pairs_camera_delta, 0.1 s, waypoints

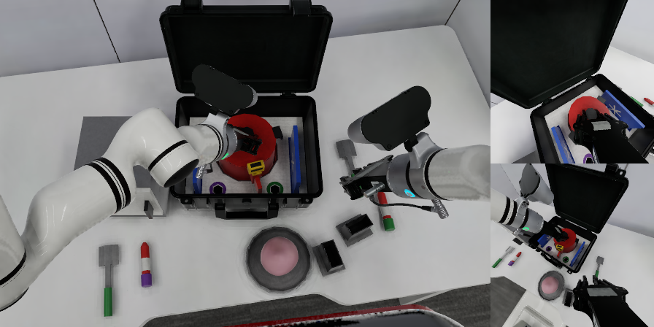R 174 23 683, -24 6 97, 84 -50 23, 21. L 1 -52 808, 29 -12 95, 87 45 -21, 28. Camera 827, 0 -42 -91

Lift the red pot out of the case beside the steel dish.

R: position x=+0 y=+0 z=+0 rotation rx=-0.1 ry=+0.0 rz=+0.0 grip=+1 | L: position x=+0 y=-20 z=-42 rotation rx=+0.0 ry=-0.5 rz=-0.4 grip=-27
